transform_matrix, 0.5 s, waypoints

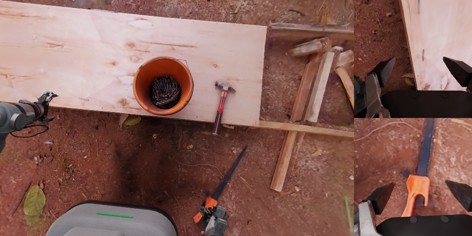R 88 -451 -57, 36 -9 -93, -25 -97 0, 96. L 481 299 139, 24 -4 -97, 96 -13 24, 91. Camera 418 -228 1166, 7 0 -100, 11 -99 0
right matrix: 0.900 -0.248 0.358 0.088 -0.232 -0.969 -0.089 -0.451 0.369 -0.003 -0.929 -0.057; gripper: 0.096
left matrix: 0.139 0.961 0.240 0.481 0.990 -0.134 -0.036 0.299 -0.002 0.242 -0.970 0.139; gripper: 0.091

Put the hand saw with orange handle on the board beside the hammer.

right matrix: 0.898 -0.252 0.361 0.088 -0.233 -0.968 -0.096 -0.452 0.374 0.002 -0.928 -0.100; gripper: 0.056
left matrix: 0.139 0.961 0.240 0.481 0.990 -0.134 -0.034 0.299 0.000 0.243 -0.970 0.139; gripper: 0.090
